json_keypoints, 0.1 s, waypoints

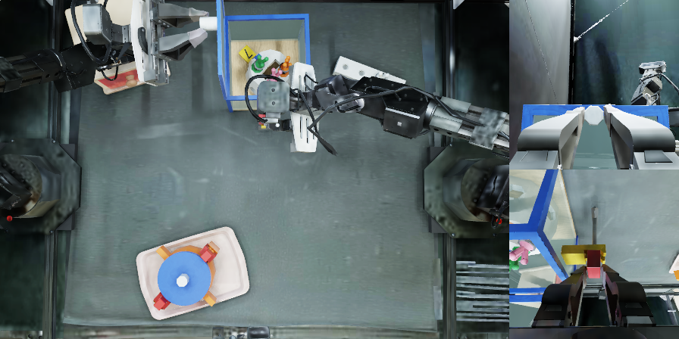R 134 -31 122, -2 62 -78, -100 -2 2, 15. L 248 77 281, 6 -87 49, -100 -6 1, 18. Camera 0 -2 870, 5 0 -100, 1 -100 0
{"right": {"points": [137.0, -106.3, 215.2, 152.0, -31.1, 121.3, 116.7, -31.7, 121.8]}, "left": {"points": [241.1, 181.7, 222.7, 229.2, 75.9, 281.1, 266.9, 78.3, 280.9]}}

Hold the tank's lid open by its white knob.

{"right": {"points": [139.9, -108.4, 212.9, 161.1, -32.6, 119.0, 111.8, -33.8, 119.8]}, "left": {"points": [241.6, 182.0, 224.0, 238.1, 76.1, 281.1, 258.0, 77.2, 281.0]}}
